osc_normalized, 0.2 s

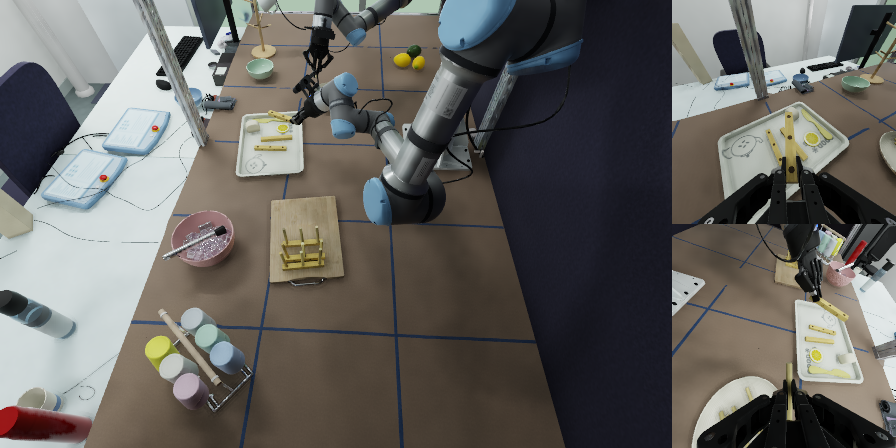R 505 -231 182, 14 50 -85, 96 15 24, 9. L 570 38 162, 66 -31 -69, -43 -90 -1, 18. Camera 357 1109 1015, 3 -57 -82, -100 -4 -1

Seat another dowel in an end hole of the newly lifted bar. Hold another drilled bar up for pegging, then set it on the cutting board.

[0.023, 0.089, 0.193, 0.268, 0.028, -0.152, 1.00, -0.135, -0.112, 0.151, 0.000, 0.003, -0.206, 1.00]
